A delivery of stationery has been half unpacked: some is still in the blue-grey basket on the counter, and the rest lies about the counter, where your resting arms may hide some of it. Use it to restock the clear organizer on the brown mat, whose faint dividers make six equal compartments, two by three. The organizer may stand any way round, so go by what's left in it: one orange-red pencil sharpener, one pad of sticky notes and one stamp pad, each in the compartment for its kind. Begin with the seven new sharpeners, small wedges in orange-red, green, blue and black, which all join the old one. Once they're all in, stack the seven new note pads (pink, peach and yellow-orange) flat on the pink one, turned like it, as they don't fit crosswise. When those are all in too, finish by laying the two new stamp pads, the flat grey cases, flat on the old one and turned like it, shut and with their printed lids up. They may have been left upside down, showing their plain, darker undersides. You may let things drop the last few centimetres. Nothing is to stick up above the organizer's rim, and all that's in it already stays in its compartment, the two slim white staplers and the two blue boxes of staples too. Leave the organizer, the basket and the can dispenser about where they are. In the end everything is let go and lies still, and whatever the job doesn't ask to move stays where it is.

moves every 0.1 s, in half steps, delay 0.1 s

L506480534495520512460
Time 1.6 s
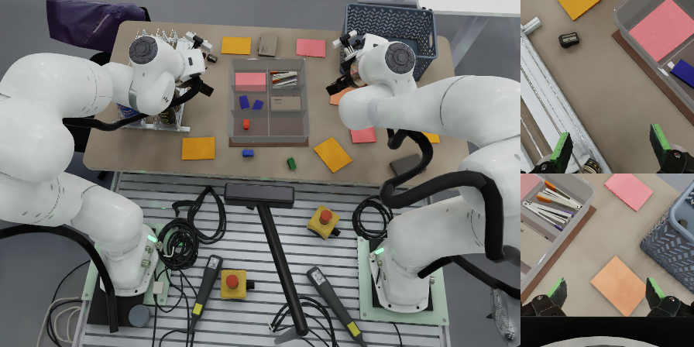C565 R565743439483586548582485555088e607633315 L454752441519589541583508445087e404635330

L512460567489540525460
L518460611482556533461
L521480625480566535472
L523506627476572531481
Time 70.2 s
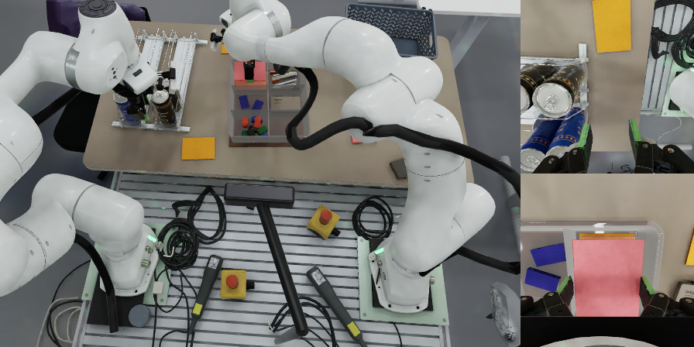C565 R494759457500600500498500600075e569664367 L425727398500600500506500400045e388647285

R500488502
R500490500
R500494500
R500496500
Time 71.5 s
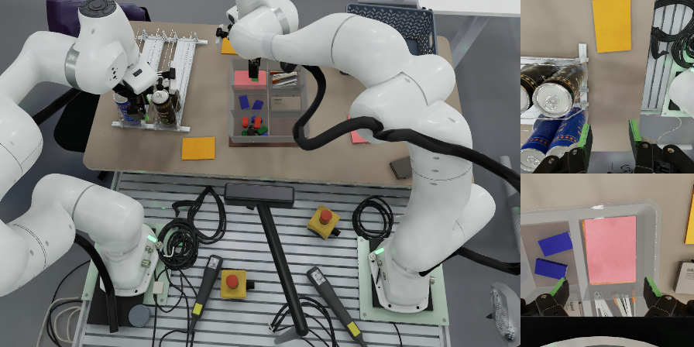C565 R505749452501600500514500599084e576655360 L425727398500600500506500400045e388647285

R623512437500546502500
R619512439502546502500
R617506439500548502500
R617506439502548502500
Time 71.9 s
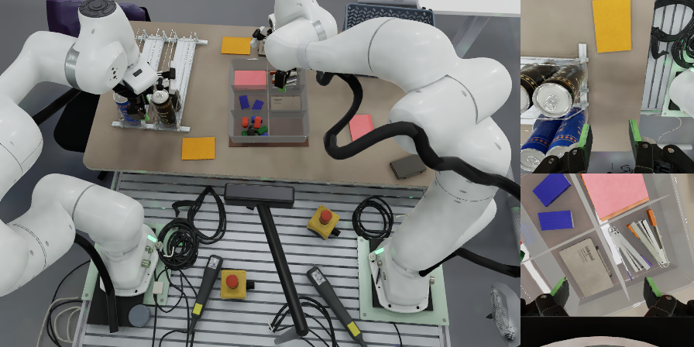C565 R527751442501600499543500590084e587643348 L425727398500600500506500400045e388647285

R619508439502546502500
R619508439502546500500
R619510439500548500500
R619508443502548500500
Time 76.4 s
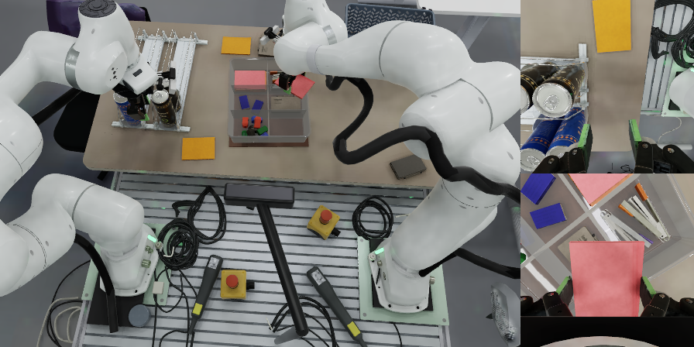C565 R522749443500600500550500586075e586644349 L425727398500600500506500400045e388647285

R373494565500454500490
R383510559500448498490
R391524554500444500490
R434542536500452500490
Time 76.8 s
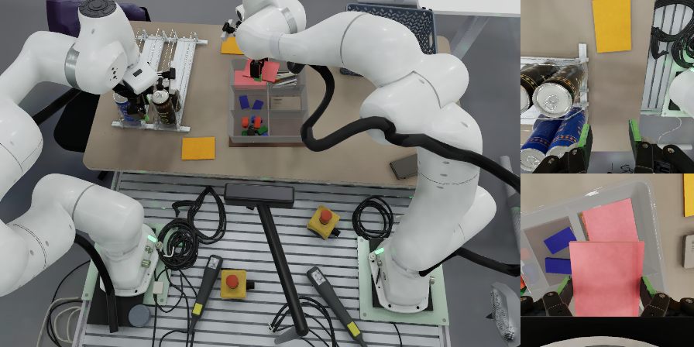C565 R501751453500600500519500598075e575655361 L425727398500600500506500400045e388647285

R471546520500462500490
R494522502500480500490
R494500502
R498492500
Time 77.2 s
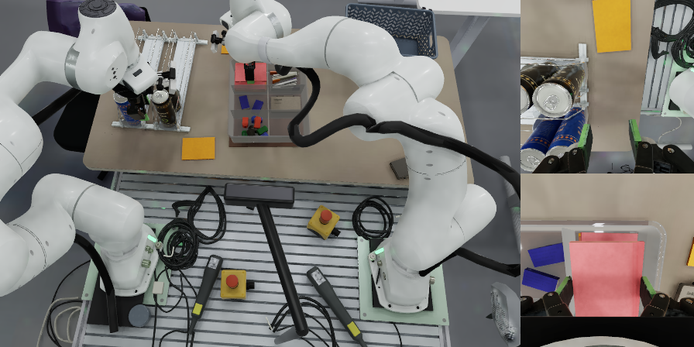C565 R495759457500600500498500600075e570664368 L425727398500600500506500400045e388647285

R498494498
R498496498
R498496498
R498496500
hold
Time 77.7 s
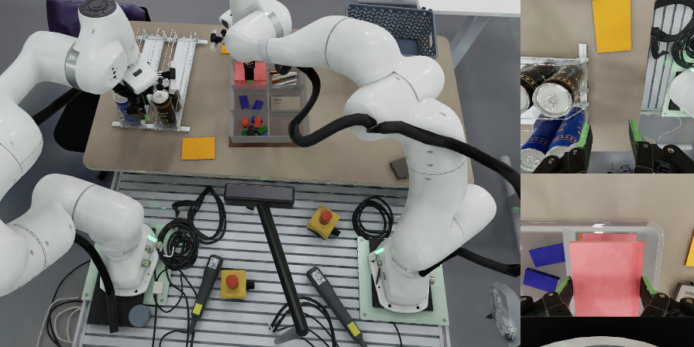C565 R495758457500600500497500600075e571664368 L425727398500600500506500400045e388647285

hold
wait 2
R500500500500500500514
R500500500500500500509
R524468493500528500509
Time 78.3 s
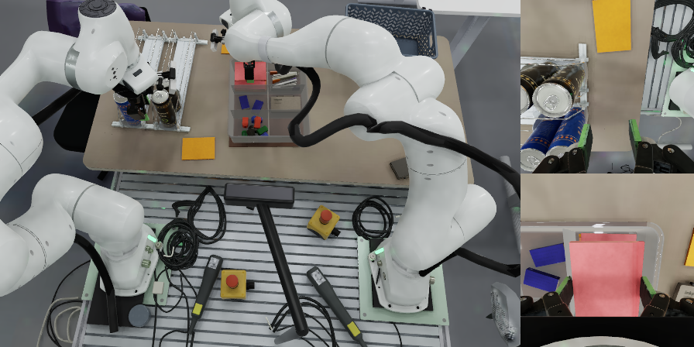C565 R495758457500600500497500600076e572661366 L425727398500600500506500400045e388647285

R547434485500554500507
R592440469500556500500
R618476457498550500500
R634516455500542502500
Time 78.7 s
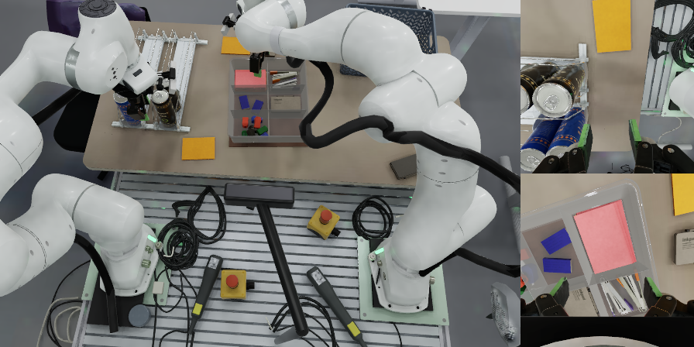C565 R511748452501600499536500593084e579652359 L425727398500600500506500400045e388647285

R630516459502536502500
R626512455502536502500
R626516457500534502500
R628518459500534502500
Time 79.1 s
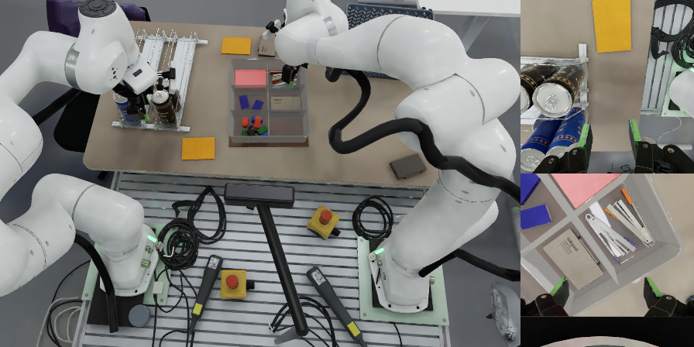C565 R538750444501600499559500581084e591641346 L425727398500600500506500400045e388647285

R628516457502534502500
R624514457502534502500
R626516457502534502500
R628516461500534500500
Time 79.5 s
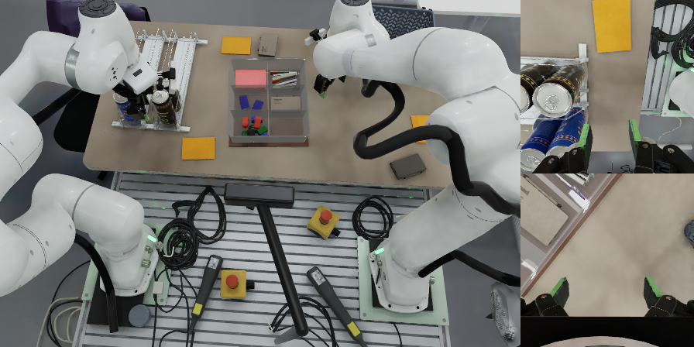C565 R565753435500600499578500563084e601636335 L425727398500600500506500400045e388647285

R628516461502534500500
R626516459502534500500
R626516459502534500500
R628516459500534500500
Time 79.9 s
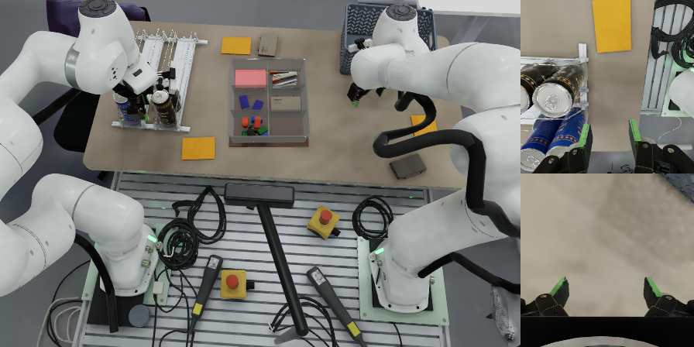C565 R589756428500600500590500544084e607634326 L425727398500600500506500400045e388647285

R628514461502534500500
R626518459502534502500
R624520459502532502500
R616530463500530500500
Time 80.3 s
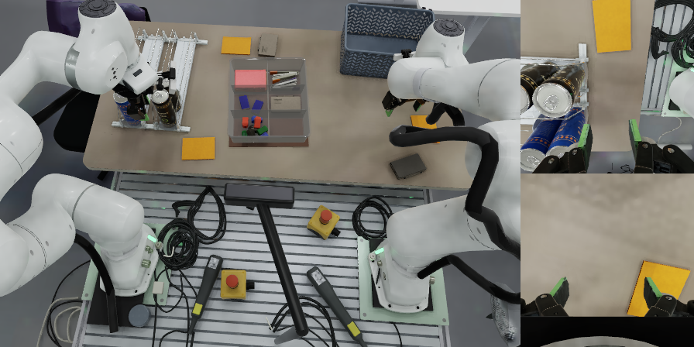C565 R619760419500600500599500517084e612633319 L425727398500600500506500400045e388647285

R610538468500528500500
R569548478502518500500
R537554490502510500500
R506534500
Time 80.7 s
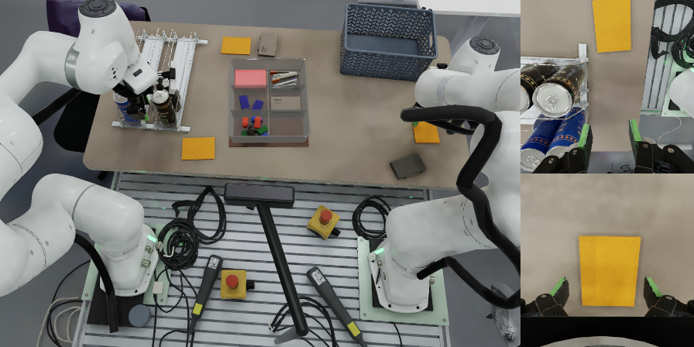C565 R635768413500600500600500503084e614633320 L425727398500600500506500400045e388647285

R502512502
R500494502
hold
hold
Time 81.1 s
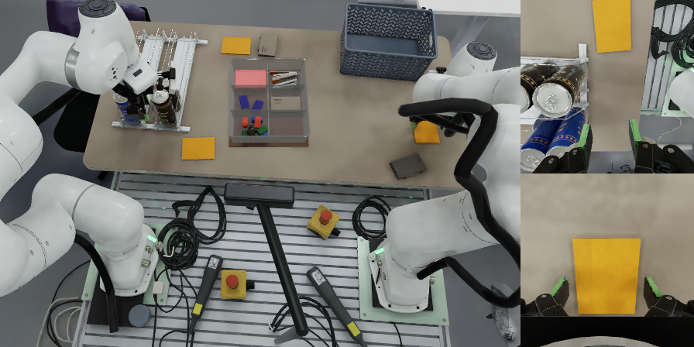C565 R635770414500600500600500502084e614633323 L425727398500600500506500400045e388647285

hold
hold
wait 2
R500512500500500500504
R500522502
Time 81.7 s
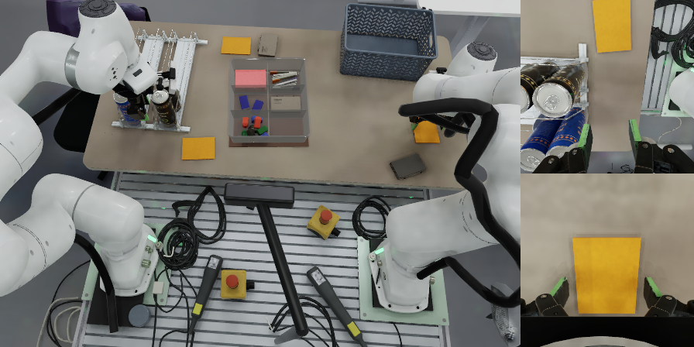C565 R635770414500600500600500502084e614634324 L425727398500600500506500400045e388647285

R500524502
R500514502
hold
hold
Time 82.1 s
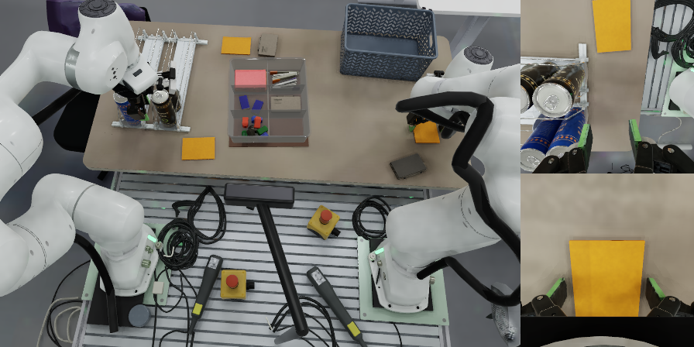C565 R635773414500600500600500502088e614634326 L425727398500600500506500400045e388647285

hold
hold
R498500500500500500477
R498498500500500500477
R500498500500500500479
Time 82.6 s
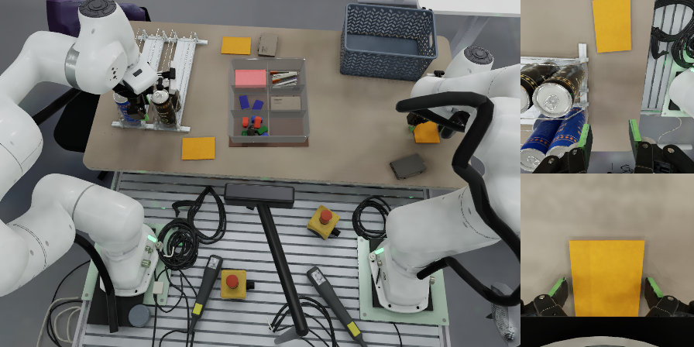C565 R635773414500600500600500502081e614634326 L425727398500600500506500400045e388647285

R502500498500500500489
R502502500500500500490
R502500500500500500490
hold
R472472510500492500490
R443442519500484500490
R398432532500474500490
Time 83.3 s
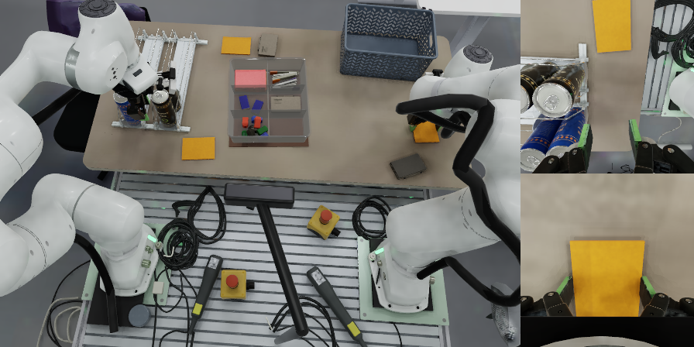C565 R632770415500600500600500506075e613634325 L425727398500600500506500400045e388647285

R380448535498470500490
R366472540498466498490
R366474544500466500490
R370472541500466500490
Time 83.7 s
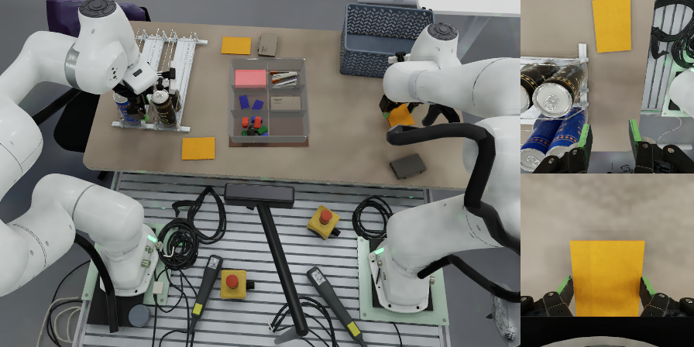C565 R607761422500600500596499529075e610633322 L425727398500600500506500400045e388647285

R370472539498466502490
R368472541498466500490
R368472543498466500490
R370474541500466500490
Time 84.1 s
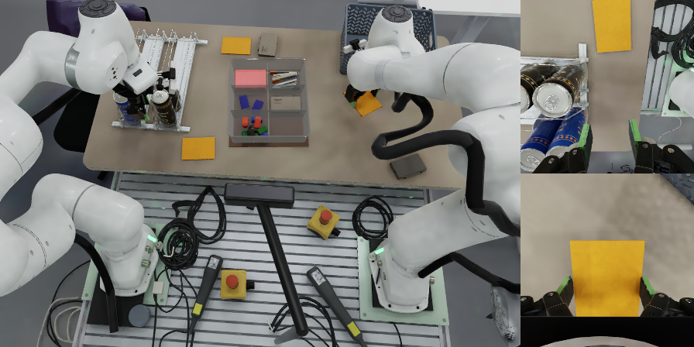C565 R576755432500600500583499556075e604635330 L425727398500600500506500400045e388647285

R368472541498466500490
R368472541498466500490
R368472543498466500490
R368472543500466500490
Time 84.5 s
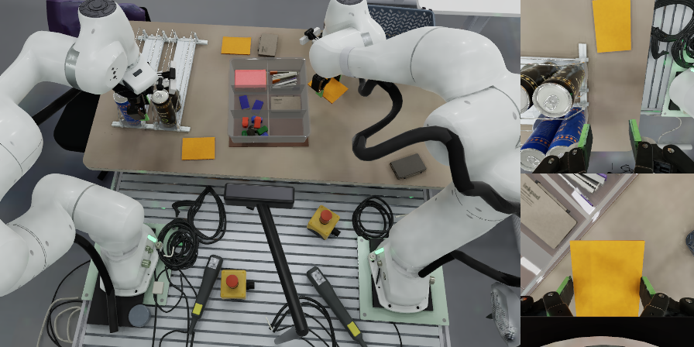C565 R548750440500600501566500575075e596638341 L425727398500600500506500400045e388647285

R368472541498466500490
R368470543498466500490
R368472545498466500490
R368482543500462498490
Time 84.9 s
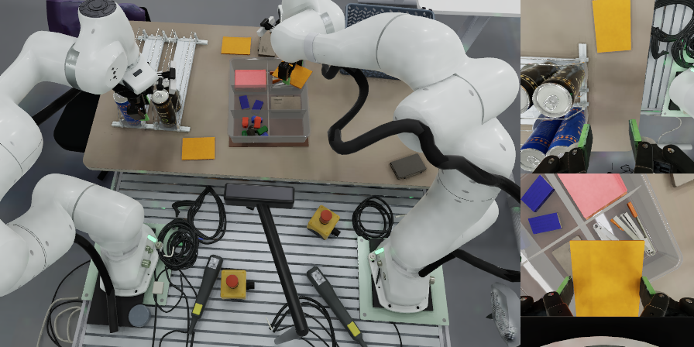C565 R524746448499600500547500588075e586645351 L425727398500600500506500400045e388647285

R366490542500456498490
R384524539500452498490
R406552535500448500490
R451566521500460500490
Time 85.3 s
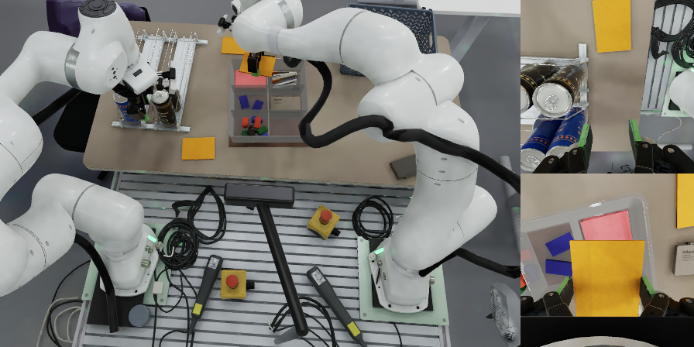C565 R497751456500600500509500600075e574658364 L425727398500600500506500400045e388647285

R480556509500472500490
R502520500500486500490
hold
R498490498
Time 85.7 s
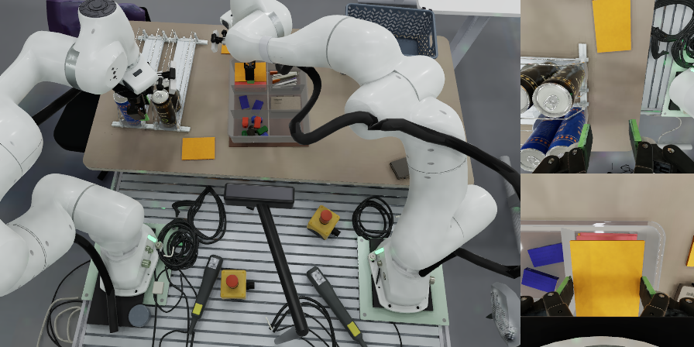C565 R495759457500600500497500600075e571664369 L425727398500600500506500400045e388647285

R498494498
R498496498
R500496498
hold
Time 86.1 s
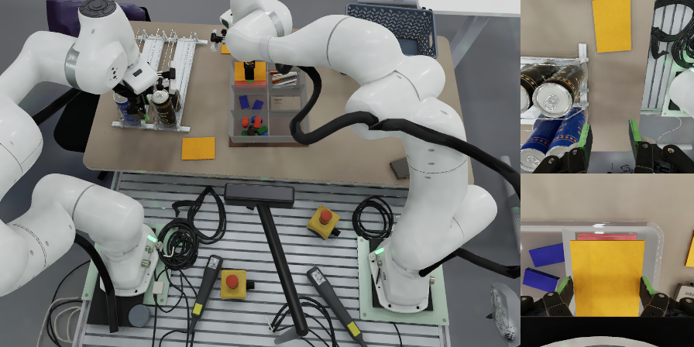C565 R495758457500600500497500600075e571664368 L425727398500600500506500400045e388647285

hold
hold
hold
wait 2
R498500500500500500514 L542518494500500500540
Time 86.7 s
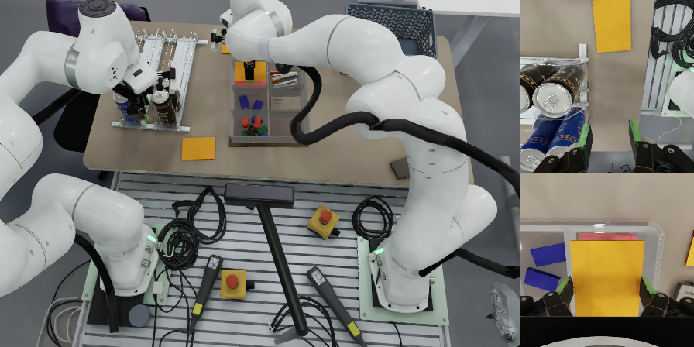C565 R495758457500600500497500600075e571663368 L425727398500600500506500400045e388647287

R498500500500500500509 L585538487500500500540
R515458489500504500509 L621560483500500500540
R535416480500506500500 L623566485500500500530
R579412448500508500500 L598588489500500498521
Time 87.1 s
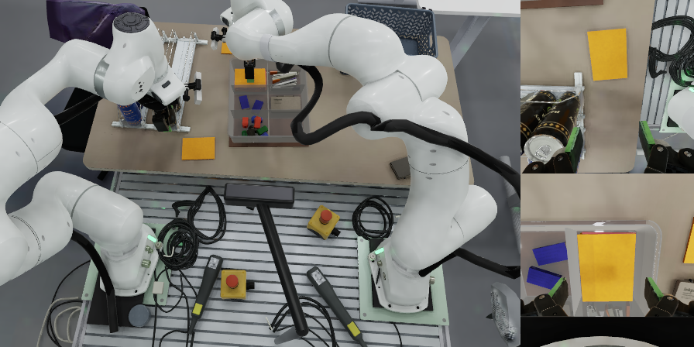C565 R496753456500600500499500600085e573661366 L443735395500600500506500400071e389644292

R606446424498508500500 L574612490500500500512
R621492413500506500500 L532628498
R617496415502504502500 L512626501
R617498415500504502500 L502598504
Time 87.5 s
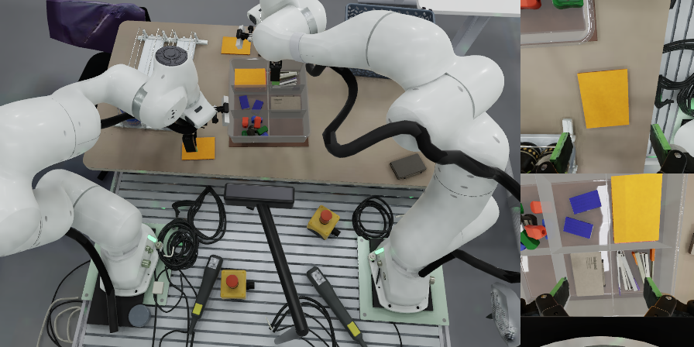C565 R521742440501600500505500600084e588643347 L455760393499600499506499400088e397637307

R621500415500506502500 L502576502
R620500419 L504532504
R618500417500504502500 L500510502
R617498415500506502500 L498496502
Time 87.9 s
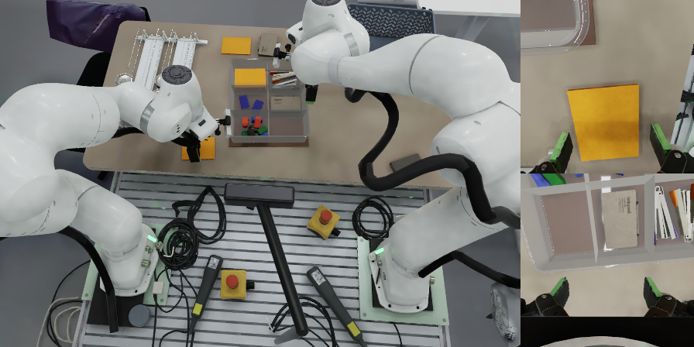C565 R546742423501600500509500600084e601635325 L455770394500600500506500400088e401635316

R620498417
R620500417500504502500
R618500417500506502500
R618498419500506502500
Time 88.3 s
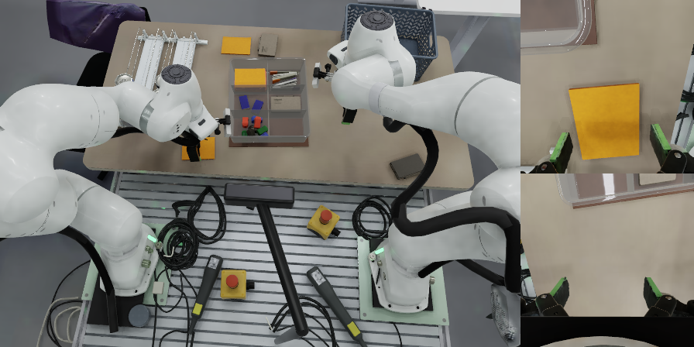C565 R568742408501600500512500599084e611635304 L455770394500600500506500400088e401635315

R618496419
R602498428500504502500
R587498439
R544500469
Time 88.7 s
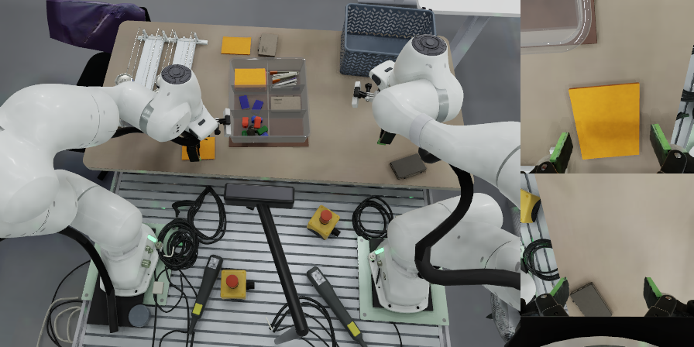C565 R593741391500600500516500599084e619642280 L455770394500600500506500400088e401635315

R514500491
R492500504
R494498504
R496498502
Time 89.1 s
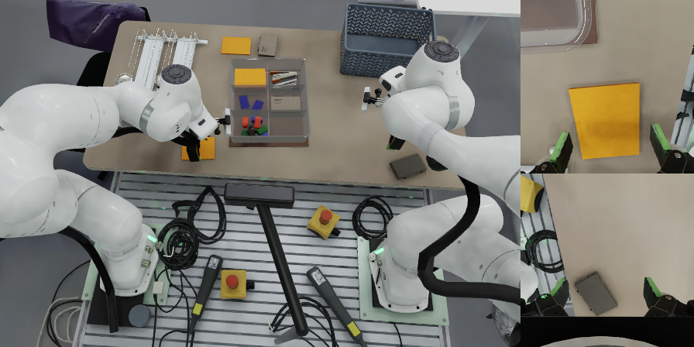C565 R594741390500600500516500599084e620645276 L455770394500600500506500400088e401635315

hold
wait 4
L502510500
L504518502
L506520504
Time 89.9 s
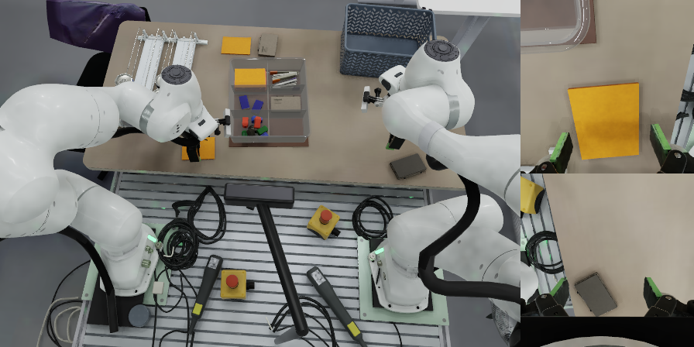C565 R594741390500600500516500599084e620645276 L455771393500600500506500400088e401635316

L504516504
L502508502
L502506502
L502504502
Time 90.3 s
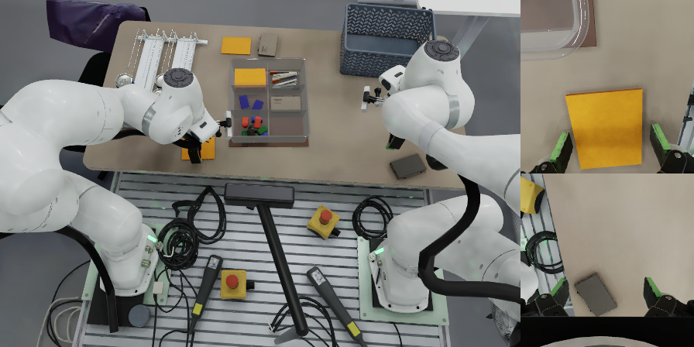C565 R594741390499600500516500599084e620645276 L456773394500600500506500400088e403635319

L502504502
hold
hold
L500502502500500500477
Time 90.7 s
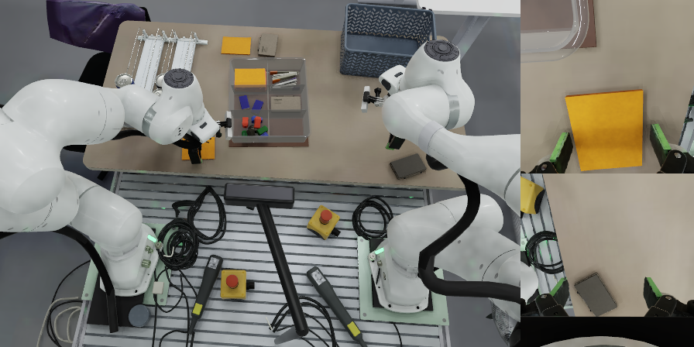C565 R594741390499600500516500599084e620645276 L456774394500600500506500400088e403635319

L500500502500500500477
L500500500500500500479
L500506496500502500489
L500506496500502500490
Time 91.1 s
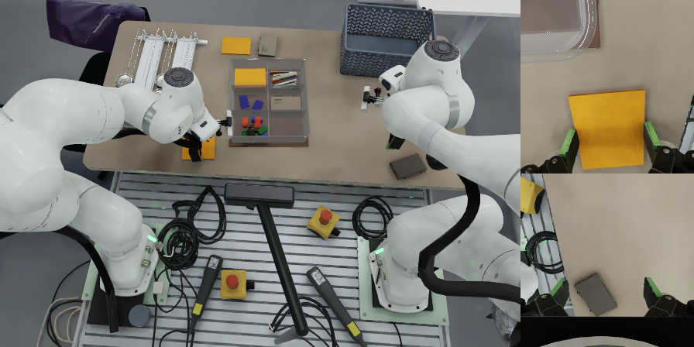C565 R594741390499600500516500599084e620645276 L456773394500600500506500400075e403635319

L500506496500500500490
L498506496
L498506496
L500506496
L500506496
L500458498
L502410502
L524372537
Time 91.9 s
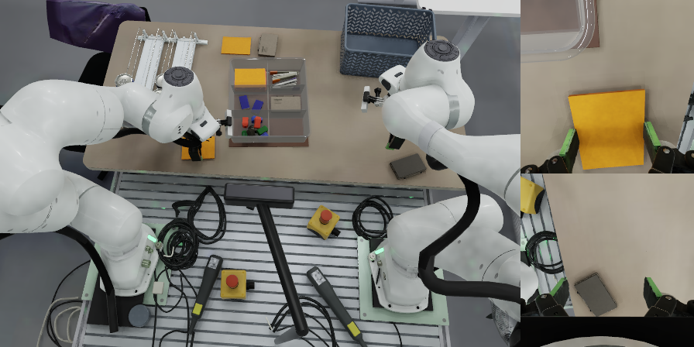C565 R594741390499600500516500599084e620645276 L456769395500600500506500400075e403635318

L544378566498502498490
L566434604
L571468622
L577494628498502502490
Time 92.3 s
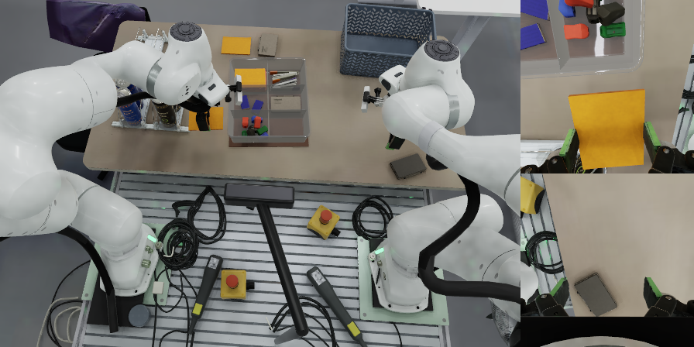C565 R594741390499600500516500599084e620645276 L468749413501600500505500400075e405636324

L579498628
L577504626
L577508626500502500490
L573512620
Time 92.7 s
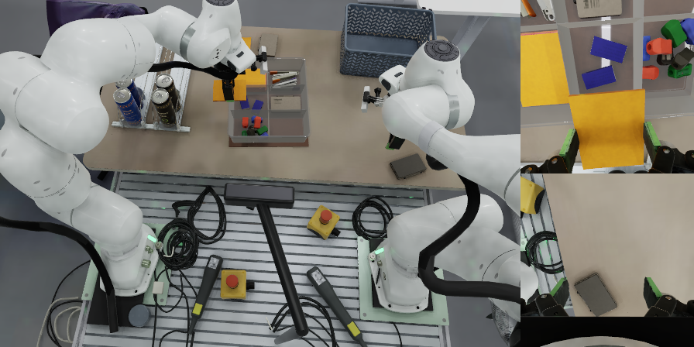C565 R594741390499600500516500599084e620645276 L482751436500600500504500400075e416639347

L570516614
L548526579
L529534550
L507518516
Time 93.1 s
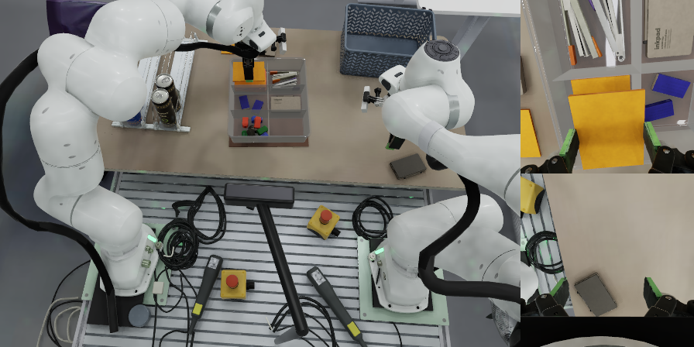C565 R594741390499600500516500599084e620645276 L494758456500600500503500400075e426649367

L502498506
L498488500
L498492500
L498496500
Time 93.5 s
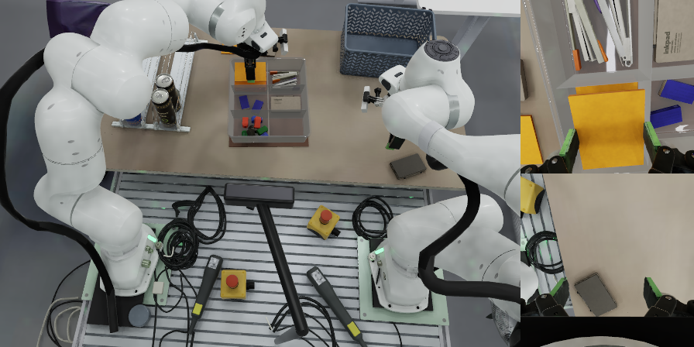C565 R594741390499600500516500599084e620645276 L495759457500600500503500400075e427650369

L498496500
L500496500
hold
hold
hold
